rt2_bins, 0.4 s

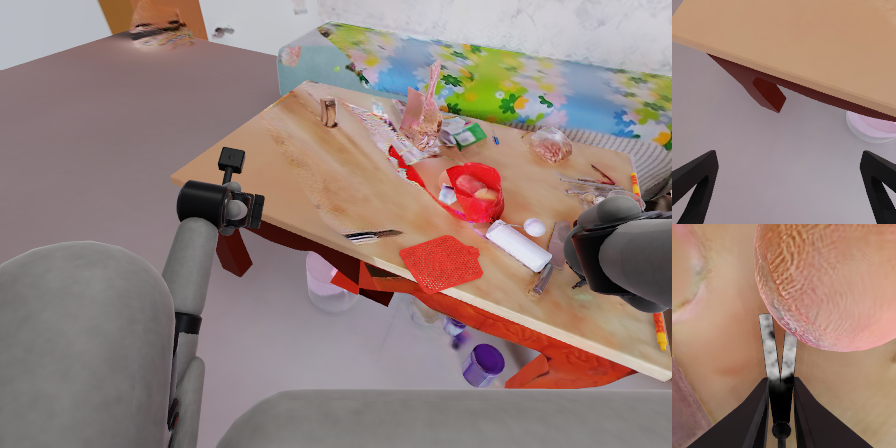R 491 -502 14, 16 -36 -92, -90 -44 2, 15. L 585 279 134, 72 13 -68, -2 -98 -21, 89. Base. Camera 64 60 619, 70 0 -72, 0 -100 1

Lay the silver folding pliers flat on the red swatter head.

0 112 158 153 126 125 153 255 128 128 128 128 128 128 2 128 128 128
